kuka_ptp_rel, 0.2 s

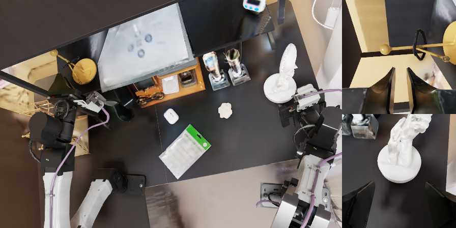R joints -21 66 16 21 -43 -19, 300 -307 92, 84 42 -35, 44 -90 -2, 82. L joints 4 42 50 -13 1 90, 302 358 377, 100 3 -9, -9 -1 -100, 18. Camera 20 -239 1083, 22 32 -92, 7 -95 -31

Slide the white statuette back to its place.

R: PTP_REL {A1 -0.05, A2 -0.02, A3 0.00, A4 -0.05, A5 -0.08, A6 -0.03}
R: GRIP(82.3)
L: GRIP(18.2)
